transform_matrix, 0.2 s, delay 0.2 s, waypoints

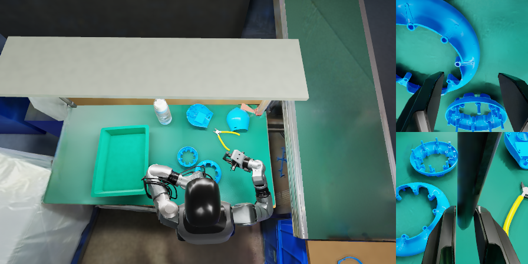R 262 -115 115, 40 77 -49, 88 -47 -1, 14. L 174 29 52, 15 1 -99, -27 96 -3, 53. Camera 30 23 1143, 34 0 -94, -3 -100 -1
right matrix: 0.239 0.883 0.404 0.262 0.430 -0.469 0.771 -0.115 0.871 -0.011 -0.492 0.115; gripper: 0.014
left matrix: -0.950 -0.274 0.151 0.174 -0.275 0.961 0.010 0.029 -0.148 -0.032 -0.988 0.052; gripper: 0.053

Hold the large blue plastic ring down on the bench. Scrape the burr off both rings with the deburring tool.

right matrix: 0.239 0.882 0.406 0.262 0.425 -0.471 0.773 -0.114 0.873 -0.012 -0.488 0.114; gripper: 0.000
left matrix: -0.942 -0.292 0.168 0.182 -0.296 0.955 0.003 0.028 -0.161 -0.047 -0.986 0.056; gripper: 0.052
